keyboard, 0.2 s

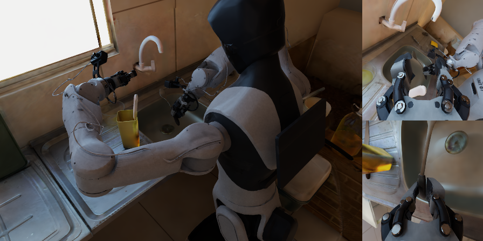R -34 785 954, -56 83 8, 67 39 63, 15. L -206 561 925, 50 17 85, 77 -53 -35, 45. Camera 1000, 0 65 76, 100 0 0

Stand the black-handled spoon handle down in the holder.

R> a20 r38 s11 i4 q9 j7 x15 L> d6 f2 w10 x1
